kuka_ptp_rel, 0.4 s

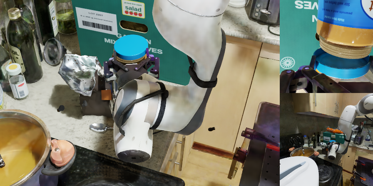R joints 15 33 -2 -129 -102 89 158, 560 -140 187, 42 -90 8, 91 42 -7, 86. Camera 230 580 740, 29 -69 -67, -92 -39 0

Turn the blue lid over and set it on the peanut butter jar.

PTP_REL {A1 -0.03, A2 0.01, A3 0.01, A4 -0.02, A5 0.02, A6 0.00, A7 0.09}
GRIP(45.5)
